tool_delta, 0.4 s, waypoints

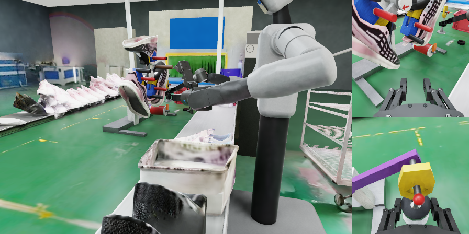R -48 227 1518, -79 48 38, 44 2 90, 46. L -15 164 983, -41 14 90, 91 0 41, 27. Camera 328, 0 25 97, 100 -1 0

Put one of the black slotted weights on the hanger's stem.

R472501515500500499455 L500500500500500500499
